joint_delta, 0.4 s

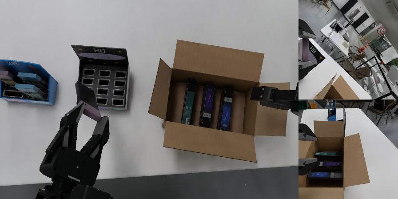R joints -38 -60 38 -91 -142 54 -35, 472 -209 222, 30 63 -72, -10 -73 -68, 35. L joints -28 66 -60 -146 36 38 47, 423 133 269, 93 -26 -25, -36 -72 -59, 45. Camera 326 28 803, 24 -1 -97, 0 -100 0

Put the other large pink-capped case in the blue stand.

R466525533478488470387499 L521600578509670406501487
